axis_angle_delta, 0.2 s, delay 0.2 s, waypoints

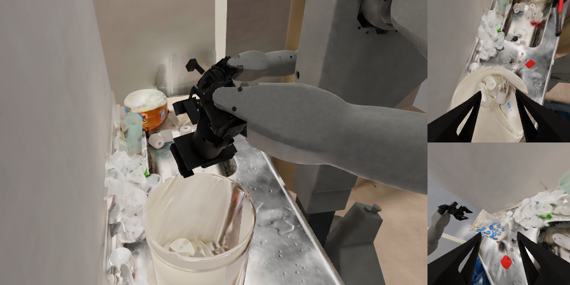R 457 -125 412, 65 76 -10, 41 -46 -79, 67. L 504 329 488, 20 -47 -86, -92 -38 0, 63. Base. Camera 545 842 909, -12 -81 -58, -99 15 0

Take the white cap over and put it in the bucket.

done
